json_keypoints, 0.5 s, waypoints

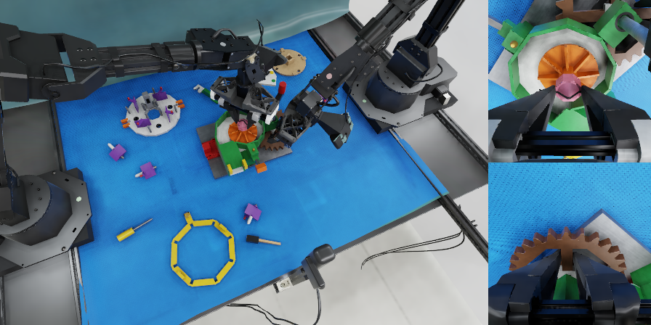R 4 -135 31, 20 16 -97, -64 77 -1, 12. L 34 -29 93, -2 0 -100, -78 -62 1, 26. Camera -331 135 646, 42 -20 -89, -39 -92 2
{"right": {"points": [-20.5, -154.7, 146.8, 14.2, -147.6, 31.0, -6.1, -123.2, 30.8]}, "left": {"points": [35.7, -29.2, 213.2, 15.7, -43.2, 93.4, 51.9, -14.6, 92.9]}}

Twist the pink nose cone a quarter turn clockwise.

{"right": {"points": [-21.2, -155.4, 147.1, 17.6, -152.2, 31.4, -10.4, -117.8, 31.5]}, "left": {"points": [35.7, -29.2, 213.1, 25.9, -34.9, 93.2, 41.7, -22.6, 93.0]}}
